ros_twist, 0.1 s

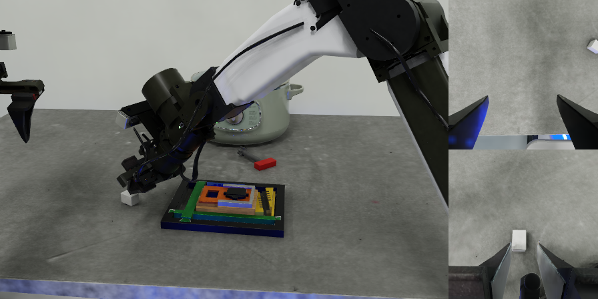R 312 164 37, 33 59 -74, 87 -49 0, 29. L 231 344 151, 26 1 -97, 4 -100 0, 77. Camera -338 -46 368, 93 9 -37, 10 -99 0

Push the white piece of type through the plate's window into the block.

right_twist: {linear: {x: -0.002, y: -0.003, z: 0.001}, angular: {x: -0.03, y: -0.01, z: 0.00}}
right_gripper: {position: 0.030}
left_twist: {linear: {x: 0.000, y: 0.000, z: 0.000}, angular: {x: 0.00, y: 0.00, z: 0.00}}
left_gripper: {position: 0.076}
